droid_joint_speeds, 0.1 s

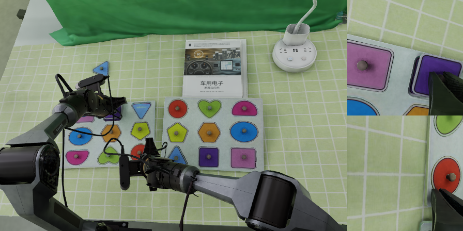R joints 71 128 -92 -23 34 -12, 218 186 20, 34 34 -88, 92 8 39, 4. L joints 4 103 -58 -1 28 -12, 387 320 29, 35 0 -94, 27 -96 10, 12. Camera 1 -5 837, 41 13 -90, 6 -99 -12

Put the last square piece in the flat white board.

[0.00, -0.02, 0.03, -0.03, -0.03, 0.06, 0.96, 0.03, -0.02, 0.00, -0.03, 0.03, 0.05, 0.92]
